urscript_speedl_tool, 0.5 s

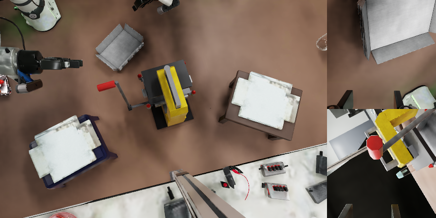R -285 661 293, 99 15 3, -15 87 48, 46. L -115 871 669, -65 76 2, -57 -47 -68, 50. Camera 1078, 0 98 21, 100 0 0

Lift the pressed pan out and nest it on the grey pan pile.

speedl(in_tool([0.000, 0.000, 0.000, 0.00, 0.00, 0.00]), a=5) # right
rq_move(121) # right
speedl(in_tool([0.000, -0.001, 0.000, 0.00, 0.00, 0.00]), a=5) # left
rq_move(109) # left
